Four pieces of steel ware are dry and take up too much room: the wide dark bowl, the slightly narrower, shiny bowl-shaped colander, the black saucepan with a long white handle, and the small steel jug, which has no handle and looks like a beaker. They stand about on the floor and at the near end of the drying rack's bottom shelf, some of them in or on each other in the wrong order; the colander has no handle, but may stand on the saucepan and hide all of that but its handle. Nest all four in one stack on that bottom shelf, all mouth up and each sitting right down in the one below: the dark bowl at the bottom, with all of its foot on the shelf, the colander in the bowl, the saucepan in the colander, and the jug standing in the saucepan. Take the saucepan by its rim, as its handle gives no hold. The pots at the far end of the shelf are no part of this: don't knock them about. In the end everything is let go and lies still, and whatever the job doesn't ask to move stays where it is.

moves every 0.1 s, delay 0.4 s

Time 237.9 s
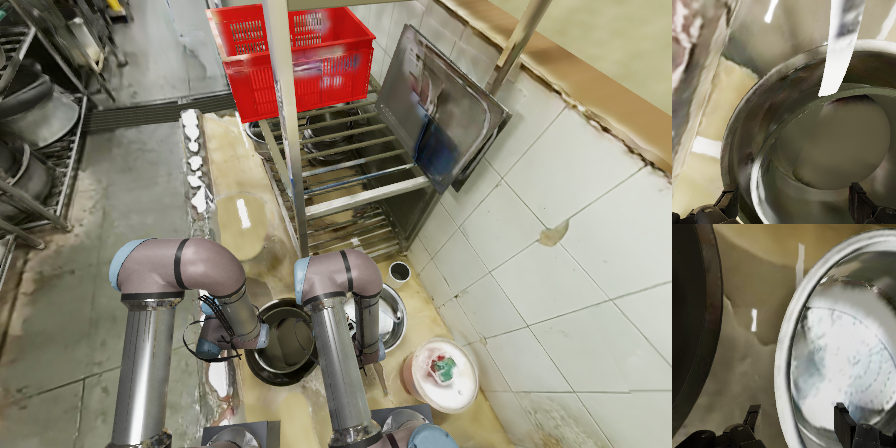C557 R528824309528595514585469543062 L434812297530593479572493569087

L500506496501503500500
L500503498
hold
hold
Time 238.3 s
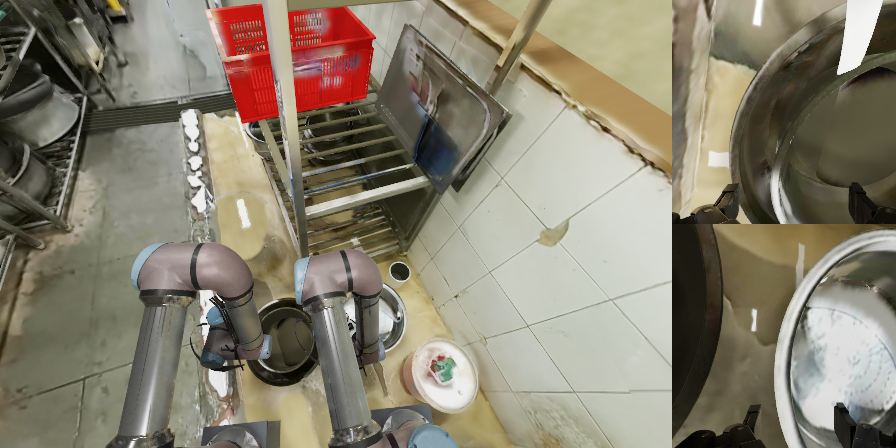C557 R528824309528595514585469543062 L434821290527593477582490556087

hold
hold
hold
L500502500500501500460
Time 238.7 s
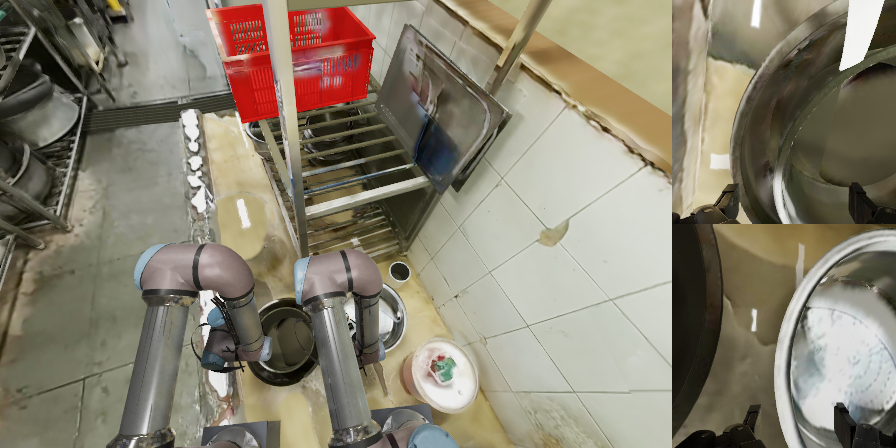C557 R528824309528595514585469543062 L434822290527593477583490554087

L499504500500501500460
L499507499500501500460
L499509499
L499512498500500500460
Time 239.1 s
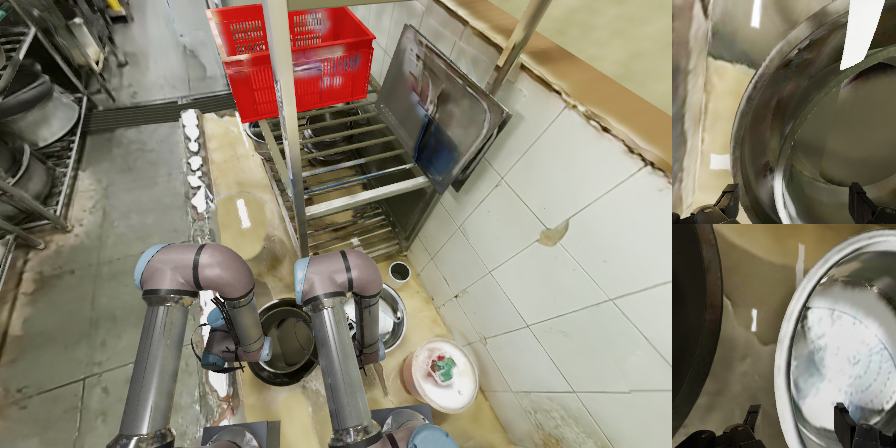C557 R528824309528595514585469543062 L434822290527594477583490554087

L499513498500500500468
L500517497500500500480
L501519496500500500480
L502521496500500500488
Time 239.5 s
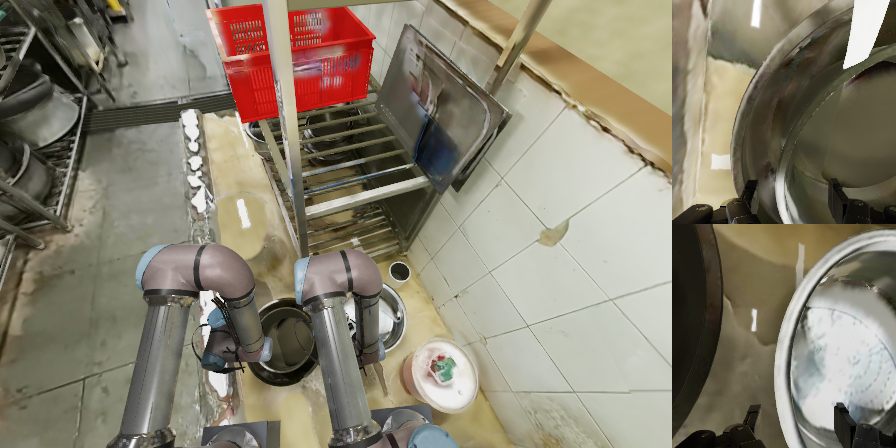C557 R528824309528595514585469543062 L434824289527593477584490554047

L504522495
L505523495
L506523495
L505518497500500500473
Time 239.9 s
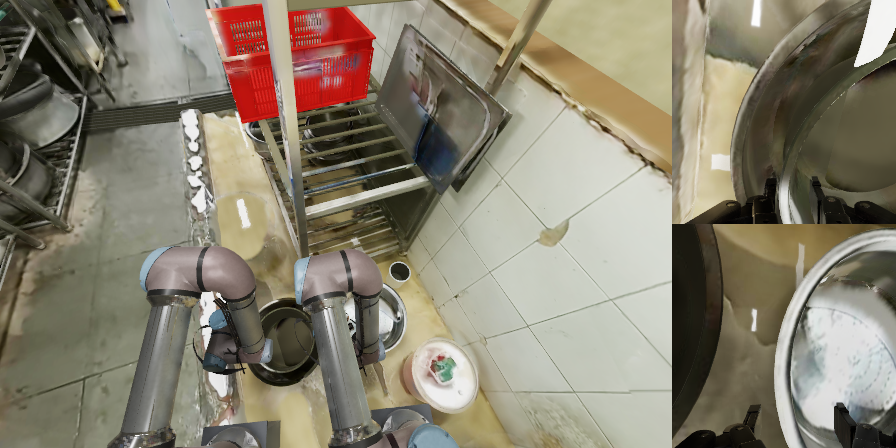C557 R528824309528595514585469543062 L434827288527593476584490554028

L504512498500500500473
L503507500500500500473
L502503501
L501502501500500500485
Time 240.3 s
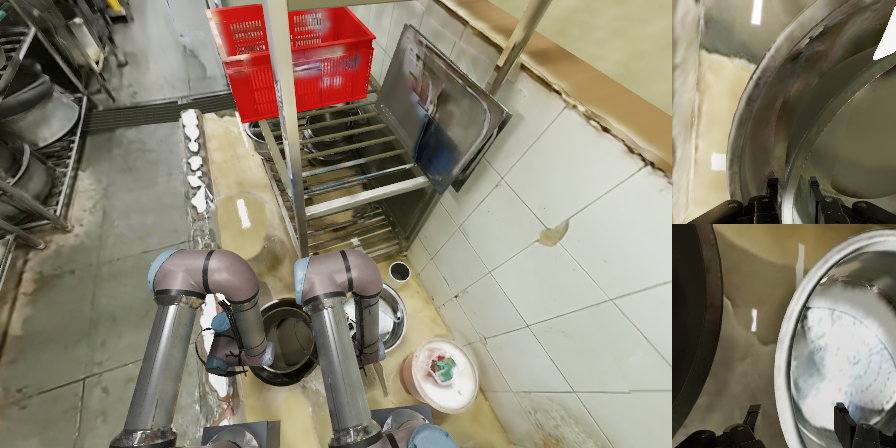C557 R528824309528595514585469543062 L435833287527593476584490554027

L500501500500500500493
L500501500500500500495
L500501500500500500495
L500501500500500500495
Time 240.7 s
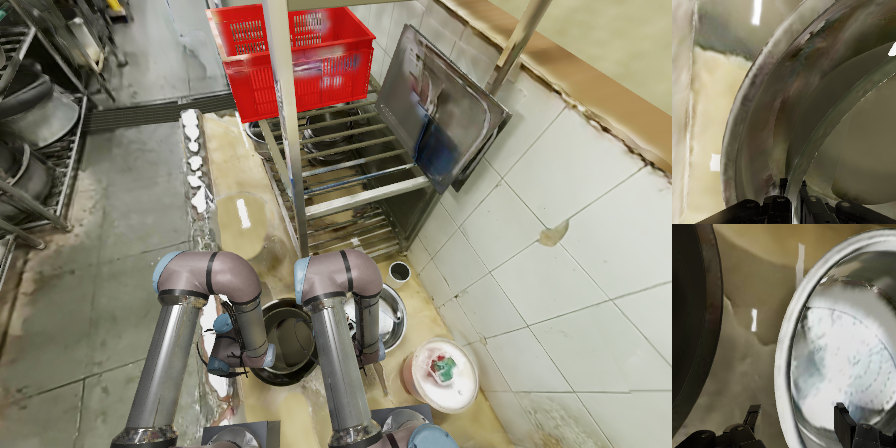C557 R528824309528595514585469543062 L436835287527593477584490554005

hold
hold
hold
hold
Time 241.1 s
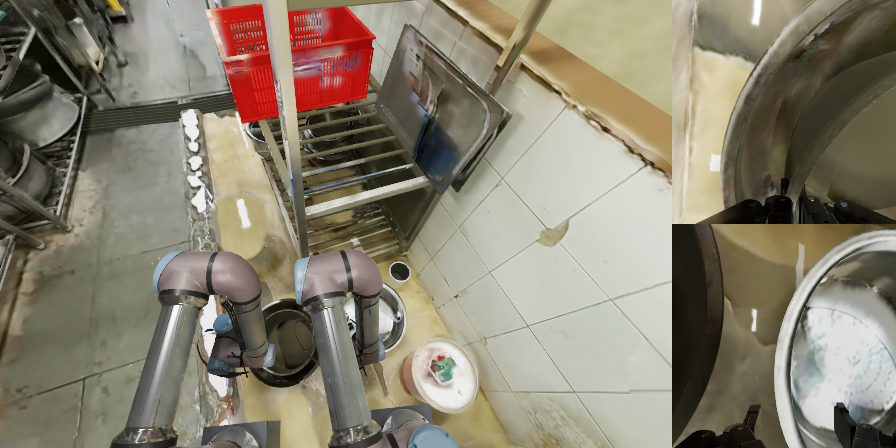C557 R528824309528595514585469543062 L436835287527593477584489554005

L500494500502500496495
L499488500504500493495
L499484500506500491495
L498479500505500492496
L498476502504500494496
L497475502503500496496
L497477502
L497477502
L496476502
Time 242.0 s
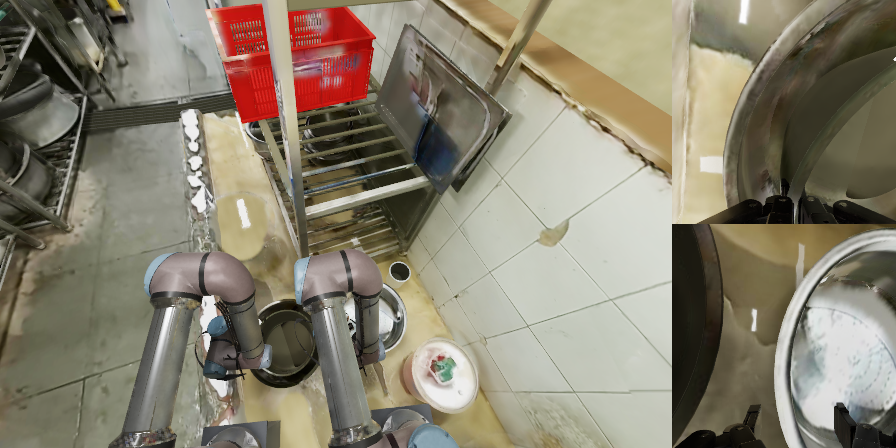C557 R528824309528595514585469543062 L436832286532592480583483553004

L496476501
L496477501
L496477501
L495477501
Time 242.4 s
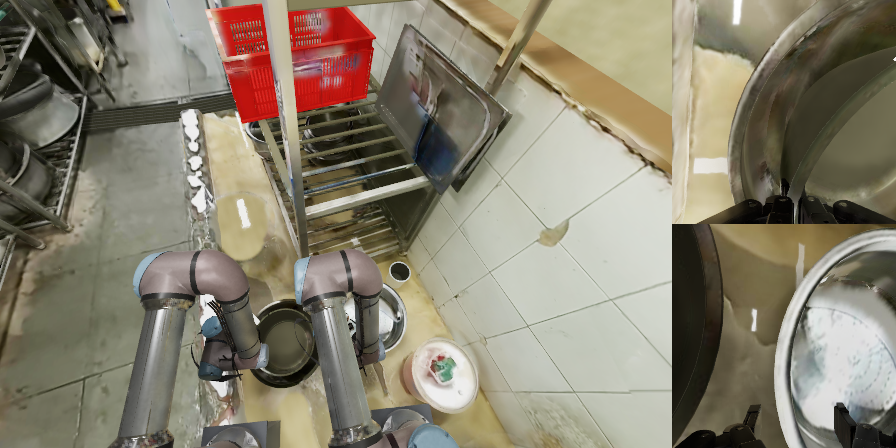C557 R528824309528595514585469543062 L435826286534592481582480553004

L495476501
L495478501
L495477501
L494477501
